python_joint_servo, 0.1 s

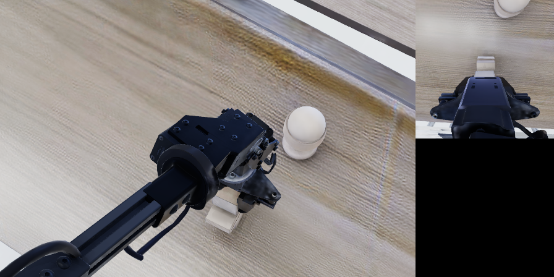R joints -8 3 28 3 59 -13, 276 -34 85, 1 1 -100, 6 -100 -1, 30. Camera 82 -123 750, 33 20 -93, 52 -86 0
arm.servo_j([-0.138, 0.052, 0.483, 0.047, 1.028, -0.227])
arm.gripper.move(0.030)

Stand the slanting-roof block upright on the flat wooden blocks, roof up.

arm.servo_j([-0.141, 0.057, 0.484, 0.037, 1.028, -0.230])
arm.gripper.move(0.016)
